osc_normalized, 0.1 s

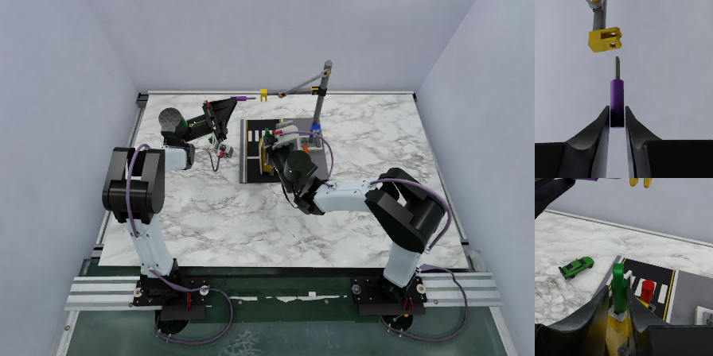R 402 31 184, 93 36 6, 36 -93 1, 14. L 482 130 245, 34 -93 10, 25 -1 -97, 13. Camera -108 40 840, 49 -1 -87, -1 -100 0

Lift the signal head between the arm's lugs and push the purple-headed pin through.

[-0.001, -0.003, 0.000, 0.002, 0.001, 0.056, 1.00, 0.000, 0.000, 0.000, 0.000, 0.000, 0.000, 1.00]
